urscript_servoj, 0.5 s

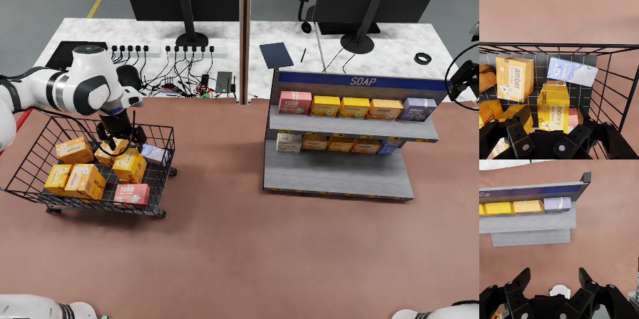R joints 0 -1 -6 -85 0 80 0, 514 -576 499, -8 0 -100, -10 -100 1, 89. L joints 0 6 -16 -114 1 109 -11, 511 398 246, -18 2 -98, -9 -100 0, 89. Camera -6 10 1011, 54 1 -84, 2 -100 0
servoj([-0.0052, -0.0230, -0.1005, -1.4896, -0.0001, 1.3891, -0.0056]) # right
rq_move(1) # right
servoj([0.0055, 0.1006, -0.2716, -1.9861, 0.0112, 1.9107, -0.1903]) # left
rq_move(0) # left

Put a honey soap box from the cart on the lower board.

servoj([0.0041, 0.1258, -0.2706, -2.0391, 0.0217, 1.9842, -0.1890]) # left
